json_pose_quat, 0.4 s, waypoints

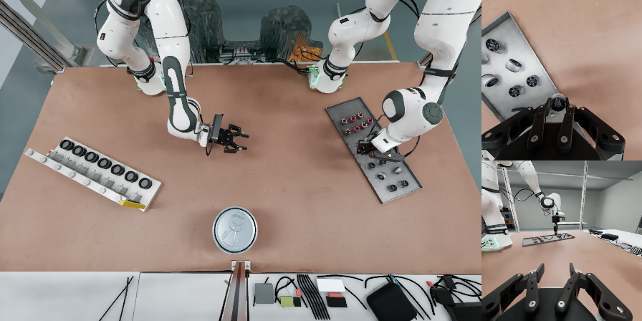R 445 36 145, 14 96 -22, 99 -15 1, 61. L 471 608 84, -2 -3 -100, -18 -98 3, 36. Camera 818 25 943, -33 -2 -94, 0 100 -2
{"right": {"position": [0.445, 0.036, 0.145], "rotation": [0.404, -0.590, -0.514, -0.474], "gripper": 0.061}, "left": {"position": [0.471, 0.608, 0.084], "rotation": [0.014, 0.996, -0.090, -0.010], "gripper": 0.036}}

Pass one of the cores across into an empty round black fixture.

{"right": {"position": [0.450, 0.064, 0.139], "rotation": [0.405, -0.595, -0.509, -0.472]}, "left": {"position": [0.469, 0.469, 0.102], "rotation": [0.003, 0.997, -0.082, -0.002], "gripper": 0.000}}
